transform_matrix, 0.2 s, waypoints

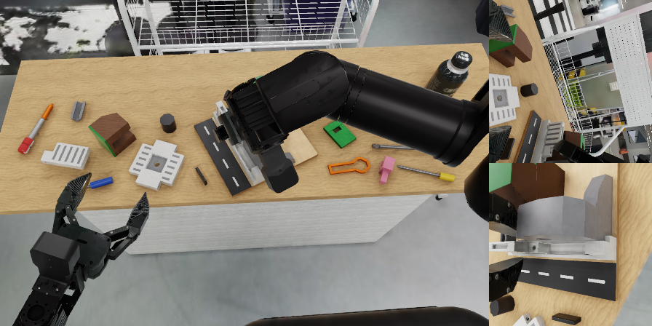R 545 53 179, 46 15 -87, -42 90 -7, 30. L 418 263 222, 94 -26 -22, -31 -92 -22, 95. Camera 136 55 827, 45 -2 -89, -5 -100 0
right matrix: -0.780 -0.420 0.464 0.545 -0.400 0.905 0.145 0.053 -0.480 -0.072 -0.874 0.179; gripper: 0.030
left matrix: 0.147 -0.311 0.939 0.418 -0.274 -0.925 -0.264 0.263 0.950 -0.218 -0.222 0.222; gripper: 0.095

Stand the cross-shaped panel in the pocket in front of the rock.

right matrix: -0.776 -0.422 0.469 0.534 -0.400 0.904 0.151 0.050 -0.487 -0.070 -0.870 0.205
left matrix: 0.176 -0.500 0.848 0.433 -0.479 -0.796 -0.370 0.254 0.860 -0.341 -0.379 0.222
